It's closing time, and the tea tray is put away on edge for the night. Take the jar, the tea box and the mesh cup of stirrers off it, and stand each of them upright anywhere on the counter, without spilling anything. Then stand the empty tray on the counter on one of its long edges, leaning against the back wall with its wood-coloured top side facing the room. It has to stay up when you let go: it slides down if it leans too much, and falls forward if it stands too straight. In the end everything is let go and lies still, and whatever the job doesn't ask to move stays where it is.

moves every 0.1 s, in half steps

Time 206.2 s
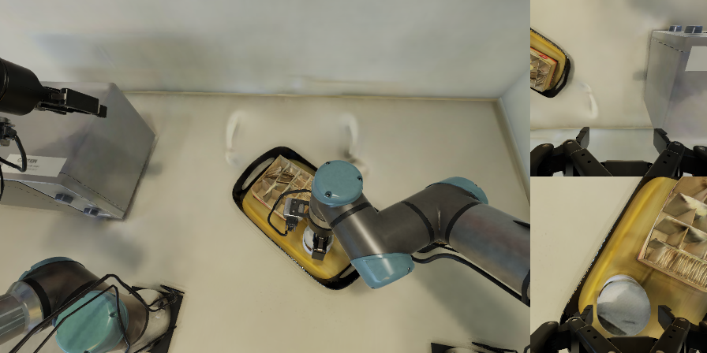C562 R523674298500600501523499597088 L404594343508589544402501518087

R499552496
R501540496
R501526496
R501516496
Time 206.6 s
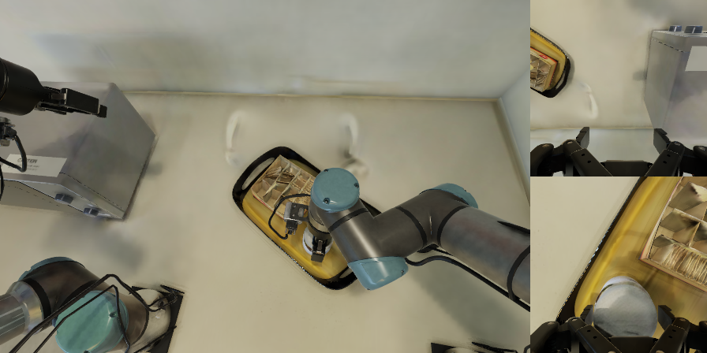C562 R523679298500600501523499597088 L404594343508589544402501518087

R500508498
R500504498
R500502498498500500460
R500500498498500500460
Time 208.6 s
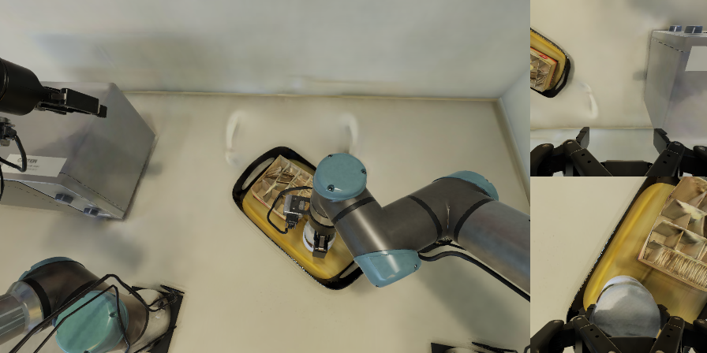C562 R523668297500600499523501597081 L404594343508589544402501518087

hold
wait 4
R486494491
R472488479
R437480459
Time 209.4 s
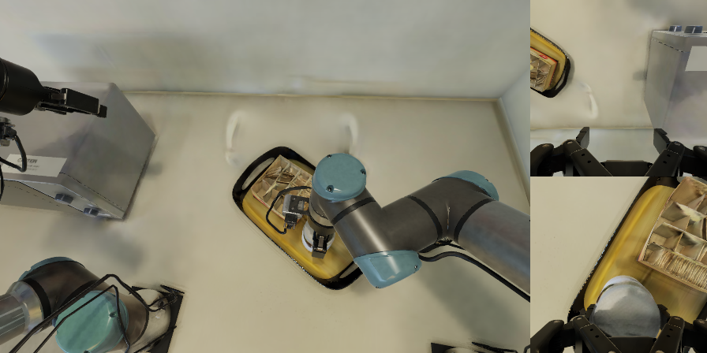C562 R522667296499600500523500597081 L404594343508589544402501518087

R409476441
R375480429
R350486421
R330494427
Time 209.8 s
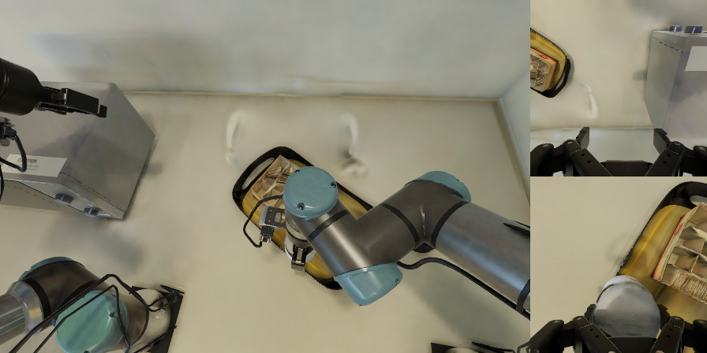C562 R508665289499600500523500597081 L404594343508589544402501518087

R318498433
R324526446
R333552458
R373578471
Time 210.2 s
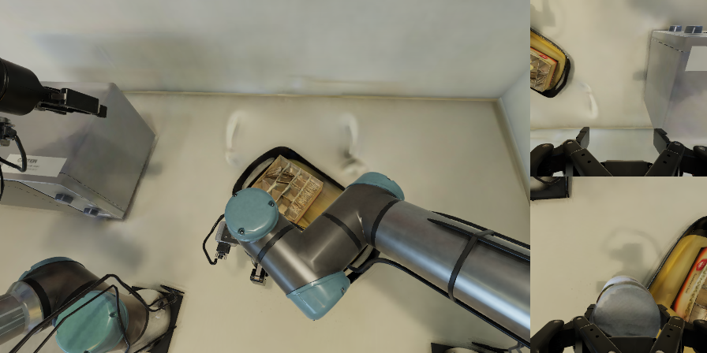C562 R487667283499600500523500597081 L404594343508589544402501518087

R412594482
R447588490
R471576493
R487556495
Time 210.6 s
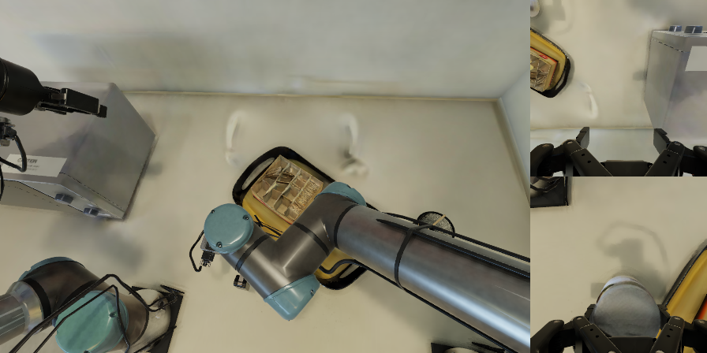C562 R479676281499600500523500597081 L404594343508589544402501518087

R495542495
R499528496
R499518496
R500512498500500498514
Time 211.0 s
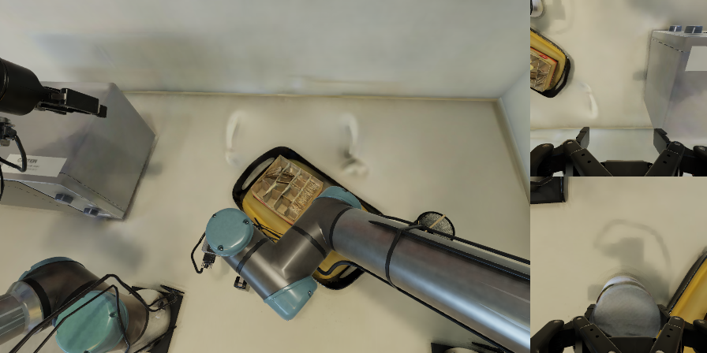C562 R478680281499600500523500597081 L404594343508589544402501518087

R500508498500500498507
R500506498500500498507
R500504498500500498507
R500504498500500500507
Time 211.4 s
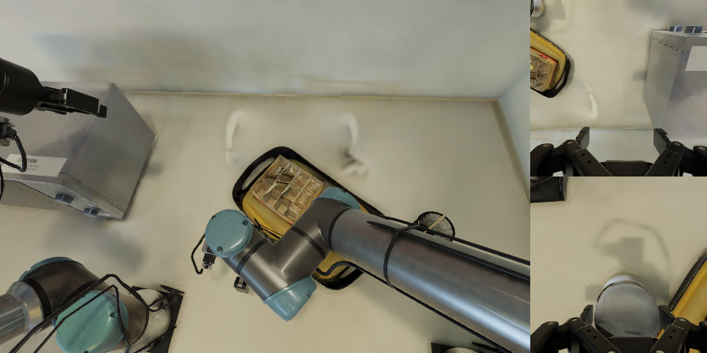C562 R478680281500600500523500597088 L404594343508589544402501518087

hold
hold
hold
hold
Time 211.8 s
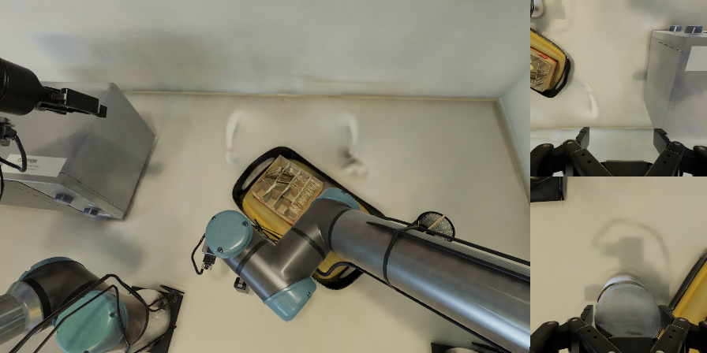C562 R478681281500600500523500597087 L404594343508589544402501518087

hold
R500480500
R500460500
R501418504500504500500
R502380511500508500500
R522380550500522500460
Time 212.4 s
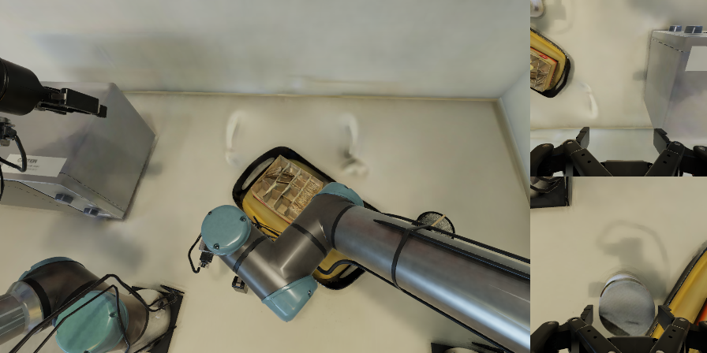C562 R479676281500600500524500597087 L404594343508589544402501518087

R540388587500532500460
R560426626500542500460
R574458654500548500490
R580486666500550500460
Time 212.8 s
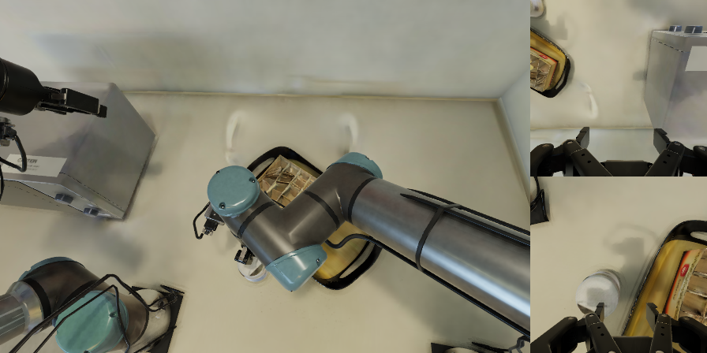C562 R483664291500600500537500593060 L404594343508589544402501518087

R583504670500550500472
R573520650500544500485
R562528627500538500485
R545530592502526500492
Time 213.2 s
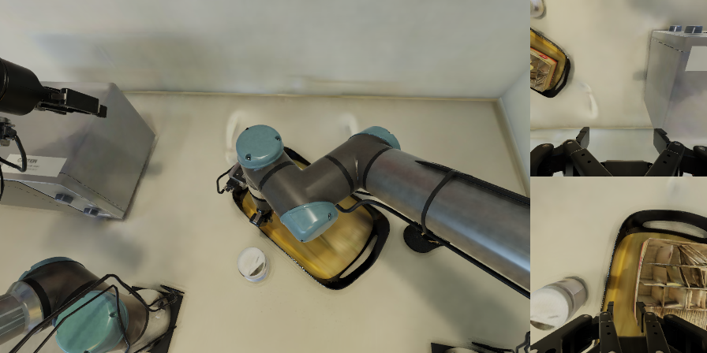C562 R493665312500600499556501583033 L404594343508589544402501518087

R531532564502516500500
R520528539502508500500
R511522525
R507516514
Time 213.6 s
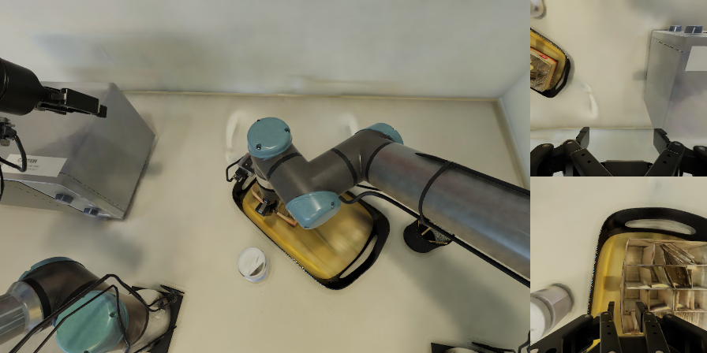C562 R496669318499600500560500580032 L404594343508589544402501518087

R505510507
R503506505
R503502503
hold
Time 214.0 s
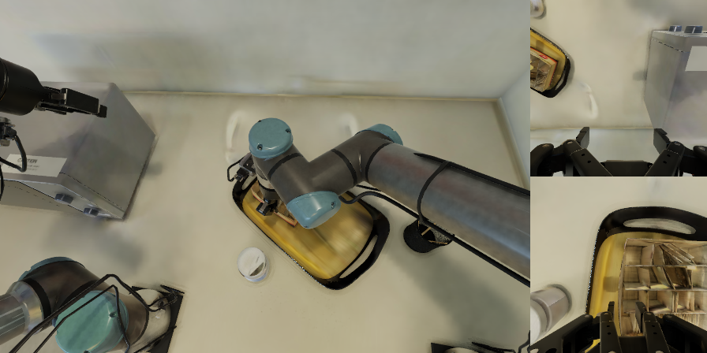C562 R497670318500600500560500580032 L404594343508589544402501518087

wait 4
R498520500
R498540500
R498562500
R498578500
R498574498
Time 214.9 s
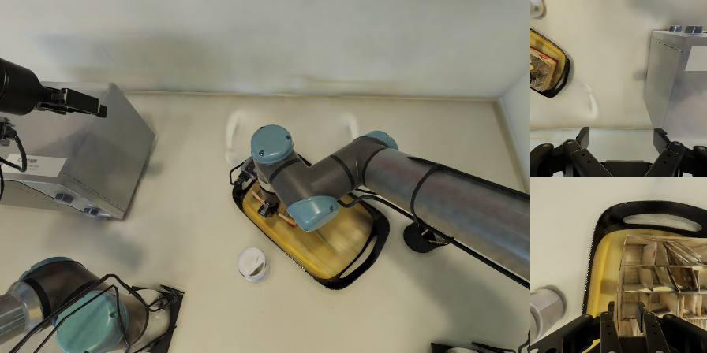C562 R497676319500600500560500580032 L404594343508589544402501518087

R498566498
R498552498
R498538500
R498524500
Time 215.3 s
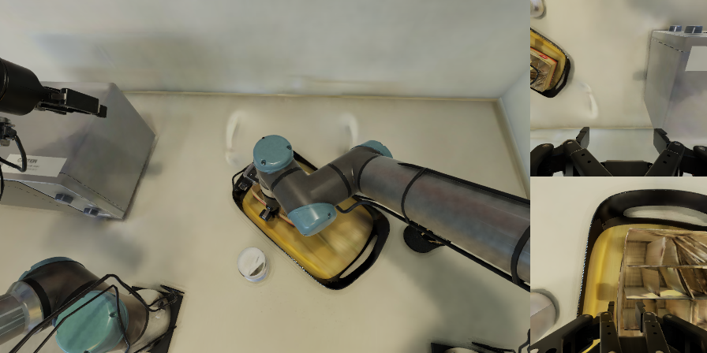C562 R497682319500600500560500580032 L404594343508589544402501518087

R498514500
R498508498
R498504498
R498502498498500500468
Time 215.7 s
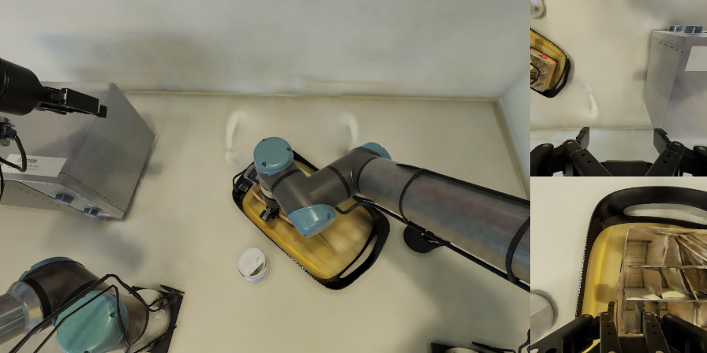C562 R497684319500600500560500580032 L404594343508589544402501518087

R498500500498500500468
R498498500498500500468
R498496500
R498480500500500500480
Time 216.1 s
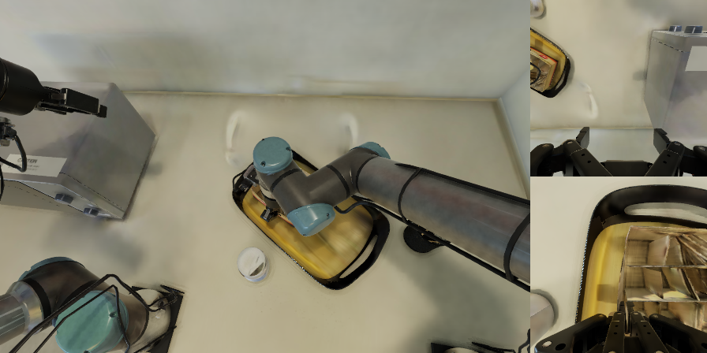C562 R497684318500600500560500580005 L404594343508589544402501518087

R500466500500500500495
R500448500
R500432502
R500434502
